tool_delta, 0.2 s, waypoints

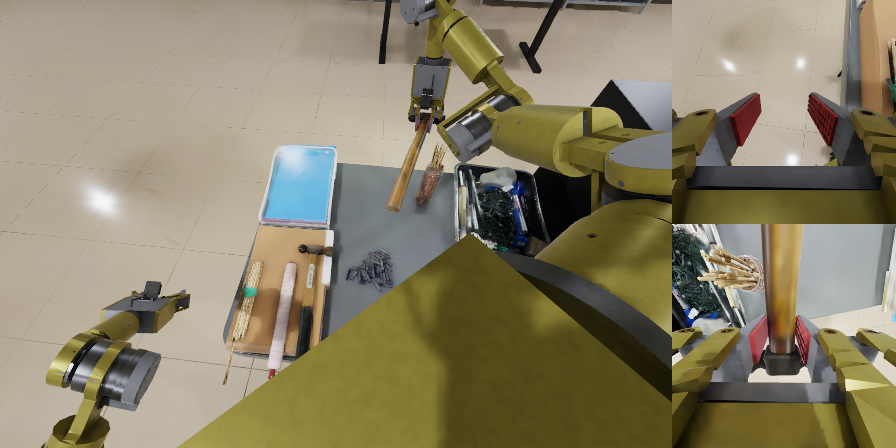R 272 560 770, 12 99 4, -92 10 37, 30. L -409 680 272, -21 79 57, 97 23 3, 53. Base. Head -36 54. Camera 824, 0 81 58, 100 0 0

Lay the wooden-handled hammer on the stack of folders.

R576606543500500500470 L500500500500500500501 B500500500 E501499
